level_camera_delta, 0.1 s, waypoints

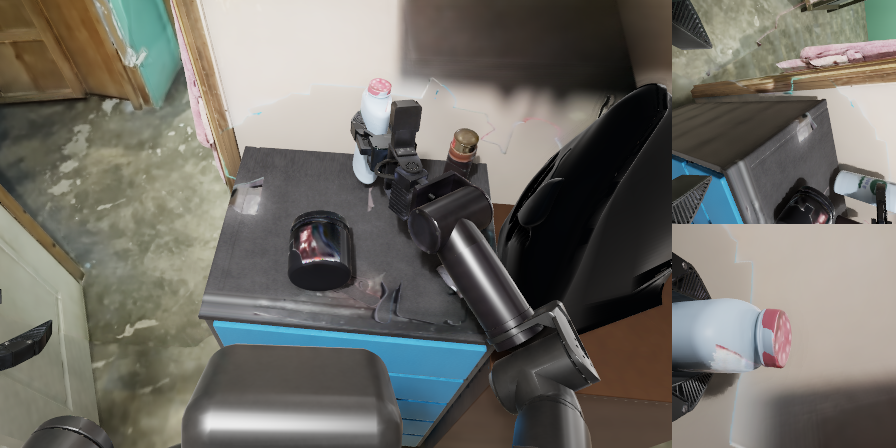R 77 688 746, -18 23 96, 98 8 17, 56. L -460 672 311, 39 57 72, 88 -1 -47, 103. Camera 867, 0 82 57, 100 0 0

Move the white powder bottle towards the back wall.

R504496502501500500459
